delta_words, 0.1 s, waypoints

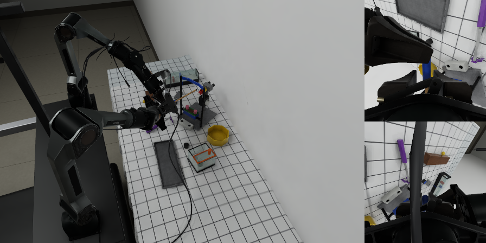R -91 695 732, 10 60 80, -49 -67 56, 12. L -60 683 761, 61 64 -47, -20 70 69, 27. Camera 836, 0 72 69, 100 0 0

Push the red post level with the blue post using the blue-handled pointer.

R right 0 ccw 1 close 12 L right 2 away 3 ccw 1 close 1
